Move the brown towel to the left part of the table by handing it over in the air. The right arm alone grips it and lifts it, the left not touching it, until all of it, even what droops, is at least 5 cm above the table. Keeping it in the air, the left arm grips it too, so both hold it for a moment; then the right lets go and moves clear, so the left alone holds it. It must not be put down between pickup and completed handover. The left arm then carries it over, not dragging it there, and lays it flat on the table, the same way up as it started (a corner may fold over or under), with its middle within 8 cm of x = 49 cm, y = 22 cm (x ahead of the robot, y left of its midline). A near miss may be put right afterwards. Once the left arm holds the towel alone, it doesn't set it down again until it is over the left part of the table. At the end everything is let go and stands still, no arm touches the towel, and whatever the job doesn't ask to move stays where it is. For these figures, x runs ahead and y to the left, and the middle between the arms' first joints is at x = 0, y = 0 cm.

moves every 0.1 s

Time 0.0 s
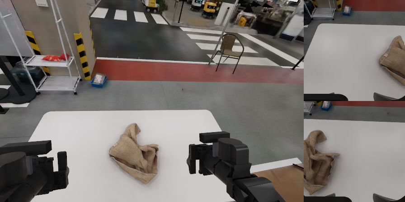C544 R562635302488568573599500516074 L438631285488564576599498517074

R486506503501501499466
R472512505501501499466
R451522509502502498479
R441535511501505498500
R438546514500508497505
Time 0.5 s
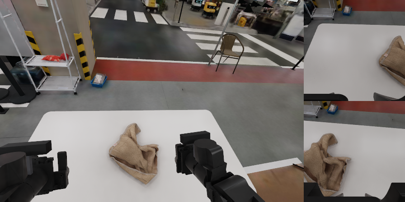C544 R546636303484564575598499521042 L438631285488564576599498517074

R440547516501511496500
R442542518503513496500
R442537519505513497500
R447529519506512498500
R451519520508511500500
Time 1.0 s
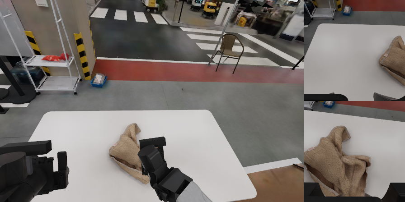C544 R517656307493566575598492517040 L438631285488564576599498517074

R463511517508510500500
R472509514506509500500
R487507509504507500500
R496506506502505499500
R502506503501504499500
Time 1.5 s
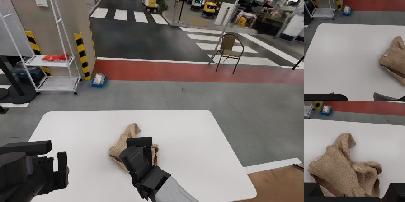C544 R507657310497561579599492510040 L438631285488564576599498517074

R502506502500503499500
R501507502
R501507501
R501507501
R500505500
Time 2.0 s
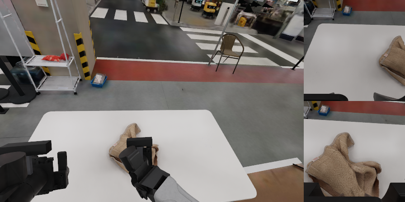C544 R508658311499561580599491508040 L438631285488564576599498517074

R500502500
hold
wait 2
R497508506
R495516512500498499500
R493528521
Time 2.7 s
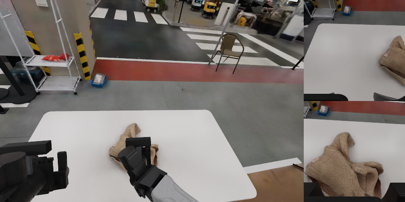C544 R507660312499560580599491508040 L438631285488564576599498517074

R492535526500496500500
R495531525500496500500
R497523523501497501500
R497513517501497502500
R496509512501497502500
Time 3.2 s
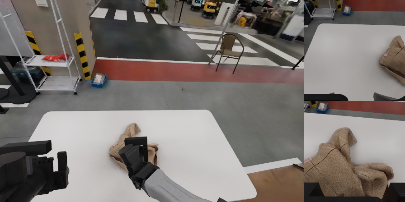C544 R505672320500561579599490508040 L438631285488564576599498517074

R496506508500497502500
R498506505499497501500
R499507502498497500460
R500507501498497500460
R500507500498497500474
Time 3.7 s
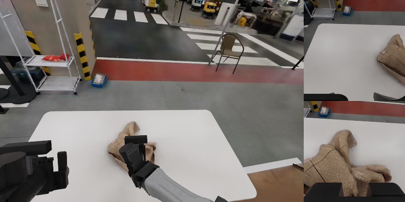C544 R504671322498558581599492508009 L438631285488564576599498517074

R501509498497497499492
R502509497497498498492
R503508497497498498492
R503508497498499499492
R503508497
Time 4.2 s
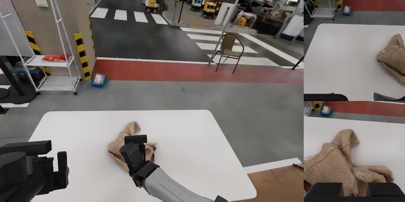C544 R503672322496559581599492511008 L438631285488564576599498517074

R503507497
R503507496
R503507496
R503507496
R503506496498500498492
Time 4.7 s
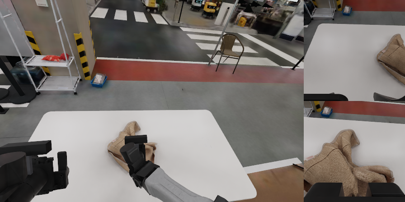C544 R503672323496558581599493511008 L438631285488564576599498517074

R503506496497500498492
R503506496497500498492
R503506496497500498492
R504506496498500498492
R504506496498500498492
R504506496498500498492
R503505497498500498492
R503505497498500498492
R503505497498500498492
R503505497498500498492
R503505497
R503505497
R503505497
R503505497
R503504497
R503504497
R502504497
R502504497
R502504498
R502504498
R502504498
R502504498
R502504498
R502504497
R502493496 L513501498503501493500
R503482494 L526501496506503486500
R503464491 L546503492510505474500
R503446489 L562506489513507466500
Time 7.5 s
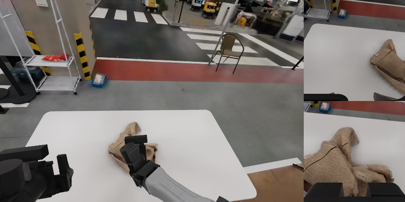C544 R505672321498561579599490511008 L442630284494560580598489516074

R503426488501498502492 L572507489514508460500
R500404492506498506492 L575504492515508458500
R497385497511498510492 L575499494516508456500
R495371501515498513492 L574496495517507455500
R496367503517498514492 L573492495518507455500
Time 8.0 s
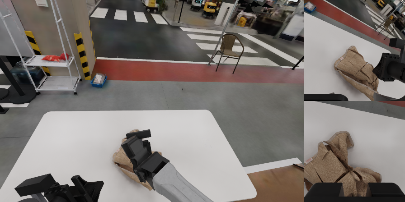C544 R512658312503572569597481515008 L470635278527539588583444500074

R498368502518498514492 L571489496519506455500
R499377501518498513492 L562484497518504458500
R501385500518499513492 L551481499517502461500
R501399501518499513492 L535477503515499467500
R499409503518500513492 L524477504513497473500
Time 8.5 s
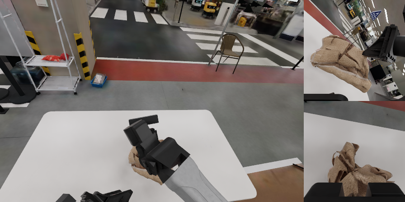C544 R514631308501572569597482518008 L497638275548507588547414481074

R497425506517500513492 L510479503510496481500
R494435510518500513492 L502482502508496487500
R491445513518500513492 L497489502505497492500
R490448515519500513492 L497499501501498496500
R488447517520501514492 L498508500
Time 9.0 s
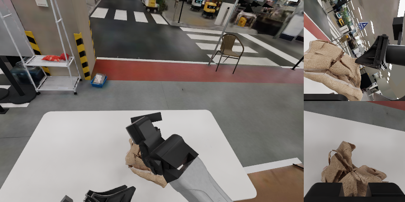C544 R516627306501574567596481519008 L499630276546491589535410473074

R488446518520501515492 L498511500
R487447518520501515492 L498511500
R488451517519501514492 L499508500
R490461515516501512492 L499504500
R491473513512501509492
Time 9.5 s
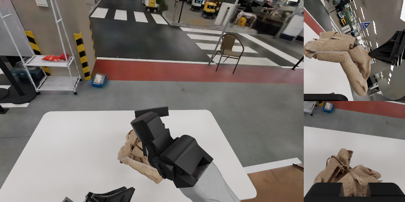C544 R515617307496566575598487517008 L499633276545493589535410476074

R491487512508501506492
R491497510504500503492
R493501507
R495503505
R496505503
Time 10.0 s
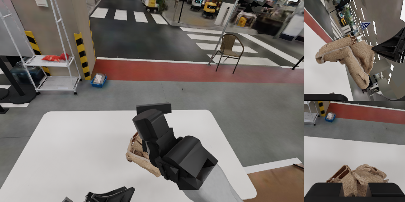C544 R514612310493560580598491515008 L499633276545493589535410476074

R497506502
R498506502
R498507501
R499506500
R499503499
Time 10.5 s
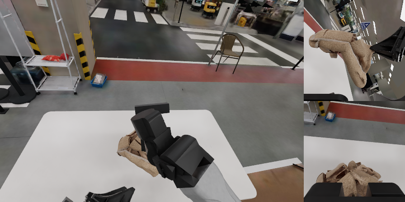C544 R513613311493560579598491515008 L499633276545493589535410476074

hold
hold
hold
hold
hold
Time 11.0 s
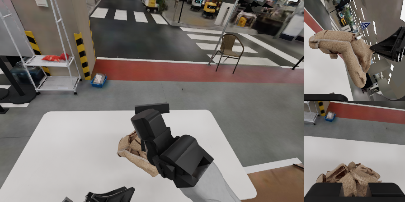C544 R513613311493560579598491515008 L499633276545493589535410476074

hold
hold
hold
hold
hold
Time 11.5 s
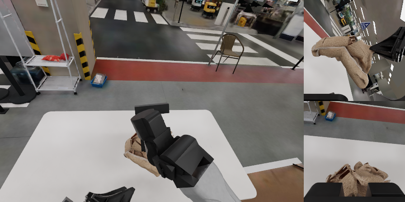C544 R513614310493561579598491516008 L499633276545493589535410476074

hold
hold
hold
hold
hold
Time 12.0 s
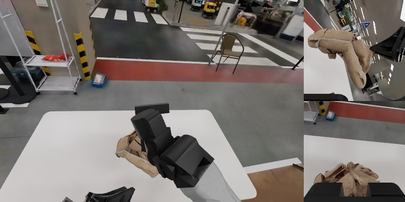C544 R513613310493561579598491516008 L499633276545493589535410476074

hold
hold
hold
hold
hold
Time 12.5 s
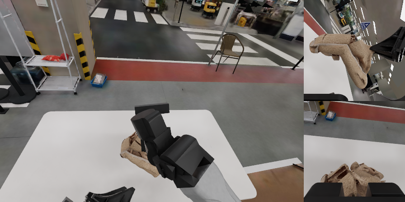C544 R513613310493561579598491516008 L499633276545493589535410476074

hold
hold
hold
hold
L505500506500498493500
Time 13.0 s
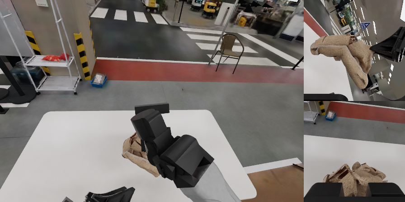C544 R513613310493561579598491516008 L499633276545493589535410476074

L510499511500496486500
L516499520499493475500
L519495525499491467500
L515481530502490467500
L510467533506490470500
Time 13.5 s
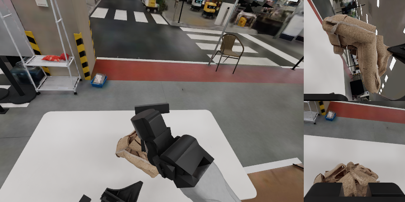C544 R513613310493561579598491516008 L507643283537494593518403486074

L507449537509491476500
L507445538510494482500
L508457533507497488500
L507474530503499493500
L505489526500499497500
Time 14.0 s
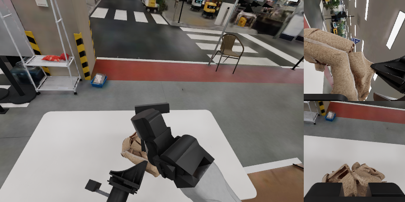C544 R513613310493561579598491516008 L511628296529479593502403477074

L504492522
L504496515
L504500510
L502501508498500500492
L502500507498500499492
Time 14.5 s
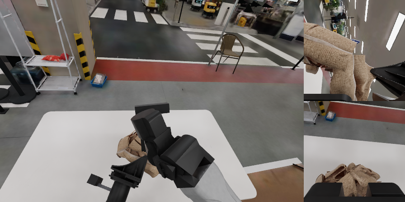C544 R513613310493561579598491516008 L511627299529479593502403478066

L502499507
L502496507
L501497506
L500498504
L499498502
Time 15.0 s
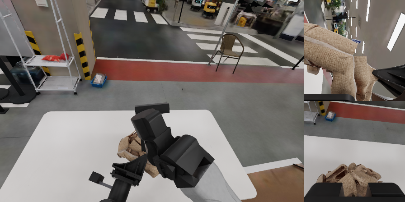C544 R513613310493561579598491516008 L512627300529480594501402479067

L499498501501500500489
L500498501501500500489
L500497500
L500496499
L500496499
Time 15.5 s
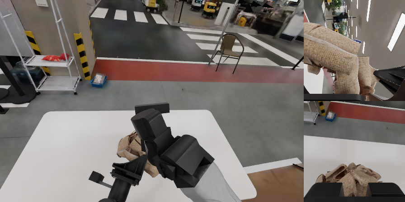C544 R513613310493561579598491516008 L512628301529481594501402479057

L500496499
L500496499
L500497499501500499489
L500497499501500499489
L500497499501500500495
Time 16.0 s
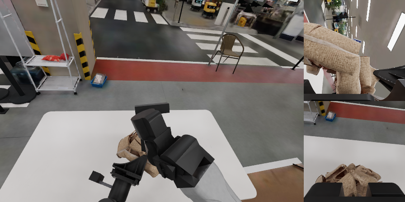C544 R513613310493561579598491516008 L512627300529480594501402479047

L500497499
L499498499
L499498499
L500498499501500500488
L500498500501500500488
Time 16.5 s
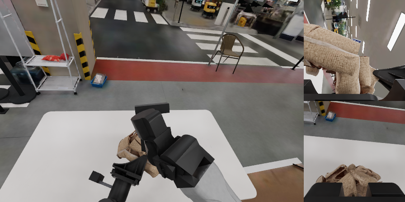C544 R513613310493561579598491516008 L512627300529480593501402479042

L500498500501500500492
hold
hold
hold
L500500500500500500460
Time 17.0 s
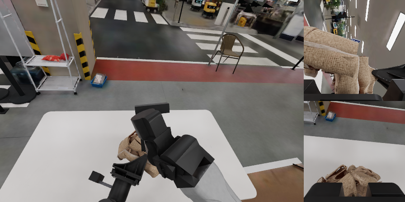C544 R513613310493561579598491516008 L512627300529479593501402478039

hold
L500501500499500500462
L500501500499500500462
L500501500499500500462
hold
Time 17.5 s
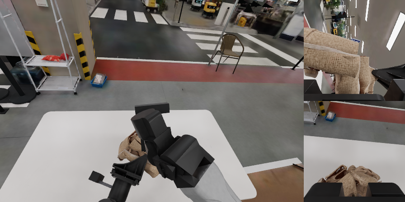C544 R513613310493561579598491516008 L512627300529479593501402478038

hold
hold
hold
hold
hold
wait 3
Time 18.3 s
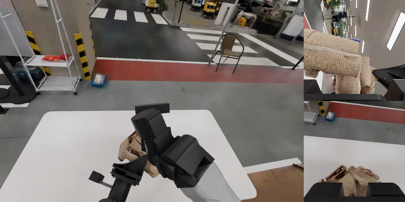C544 R513613311493560579598491515008 L512627300530480593501402478037

hold
R500501499500500500532
R500501500500500500532
R500500500500500501528
R500497500501500501507 L500497499
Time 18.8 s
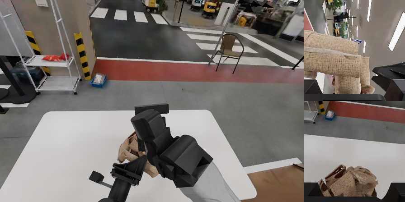C544 R513614310493561579598491516041 L512628301529481594502402480037

R500497500 L500496499
R500497500 L500496499
R500497500 L500496499
R500496501 L500496499
R505483493500495502500 L500496499
